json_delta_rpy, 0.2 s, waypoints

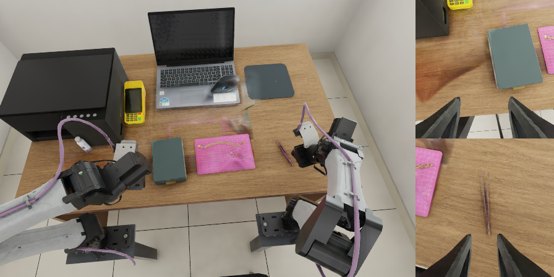R 214 -365 103, 46 15 -87, 24 -97 -4, 27. L 166 171 179, 56 -3 -83, -9 -100 -3, 51. Camera -112 -42 858, 47 -2 -88, -8 -100 -2

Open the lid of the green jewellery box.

{"right": {"position": {"x": 12.1, "y": 0.6, "z": -30.0}, "rotation": {"roll": -0.6, "pitch": -5.0, "yaw": 4.6}, "grip": 0.29}, "left": {"position": {"x": -17.2, "y": -48.2, "z": -33.6}, "rotation": {"roll": -2.2, "pitch": -7.8, "yaw": 8.8}, "grip": 0.56}}
